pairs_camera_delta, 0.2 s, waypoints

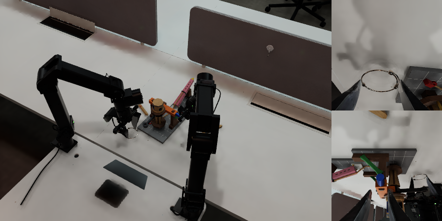R 70 8 1320, -39 34 85, -59 61 -52, 25. L -152 90 1376, 15 72 67, 50 -64 58, 59. Camera 1125, 0 -67 -74

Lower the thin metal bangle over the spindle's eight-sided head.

R: position x=+0 y=+0 z=+0 rotation rx=-0.1 ry=+0.2 rz=-0.1 grip=+1 | L: position x=+3 y=-14 z=-11 rotation rx=-0.1 ry=+0.2 rz=+0.0 grip=-4
